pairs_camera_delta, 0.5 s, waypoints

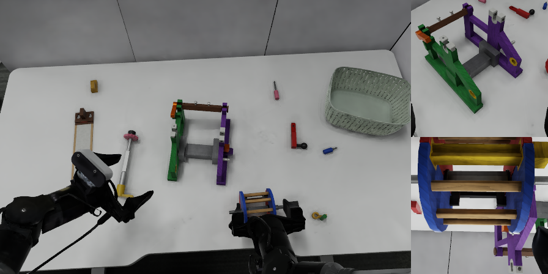R 125 157 758, -3 -34 94, -100 9 0, 95. L -151 81 695, 61 -24 76, 68 66 -34, 99. Camera 861, -2 -43 -90

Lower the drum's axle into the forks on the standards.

R: position x=-4 y=-13 z=+39 rotation rx=-0.6 ry=-0.7 rz=+0.2 grip=-1 | L: grip=+1
